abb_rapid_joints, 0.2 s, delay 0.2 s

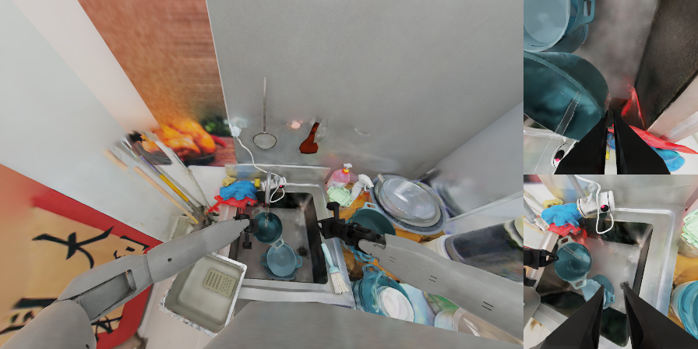R joints -2 -69 45 128 -86 -20 -36, 399 -204 440, 55 30 -78, 23 -95 -21, 29. L joints 25 44 -69 -101 -76 -25 55, 434 117 273, 25 -11 -96, 1 99 -11, 8. Torso joints -132. Base. Camera 161 57 1092, 62 0 -79, 1 -100 0
T_ROB_R: MoveAbsJ [-2.3,-69.2,44.7,128.0,-86.2,-20.3,-35.8], vmax, fine, tool0;
T_ROB_R: g_MoveTo 29.0;
T_ROB_L: MoveAbsJ [24.6,44.4,-68.5,-100.9,-75.9,-25.3,55.0], vmax, fine, tool0;
T_ROB_L: g_MoveTo 8.2;
Set_torso [-131.8];
Set_base [0.0,0.0,0.0];

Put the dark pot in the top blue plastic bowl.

T_ROB_R: MoveAbsJ [-5.3,-61.4,48.2,124.1,-81.4,-24.2,-35.2], vmax, fine, tool0;
T_ROB_R: g_MoveTo 29.9;
T_ROB_L: MoveAbsJ [28.7,46.4,-70.0,-101.3,-80.0,-33.6,48.5], vmax, fine, tool0;
T_ROB_L: g_MoveTo 0.0;
